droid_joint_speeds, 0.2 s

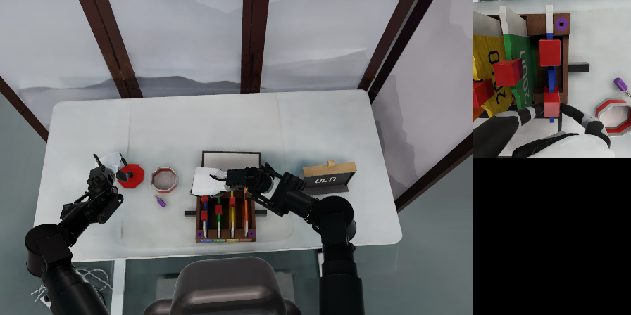R joints 84 -3 -7 55 -105 5 25, 421 63 122, -5 1 -100, 1 100 1, 16, tips -29 133 182, -35 167 190, -34 130 137, -57 132 135, -75 133 133. L joints -67 33 5 -57 50 5 27, 537 325 60, 12 -46 -88, 97 26 0, 31, tips 48 127 182, 54 173 190, 48 129 136, 70 131 131, 89 132 128. Camera 1 -12 1275, 43 -2 -90, -1 -100 2

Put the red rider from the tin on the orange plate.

[0.15, -0.10, 0.08, 0.16, 0.06, 0.15, 0.01, 0.96, 0.000, 0.000, 0.000, 0.000, 0.000, 0.000, 0.000, 0.000, 0.000, 0.000, 0.000, 0.000, 0.000, 0.000, 0.000, 0.00, 0.00, 0.00, 0.00, 0.00, 0.00, 0.00, 0.61, 0.000, 0.000, 0.000, 0.000, 0.000, 0.000, 0.000, 0.000, 0.000, 0.000, 0.000, 0.000, 0.000, 0.000, 0.000]
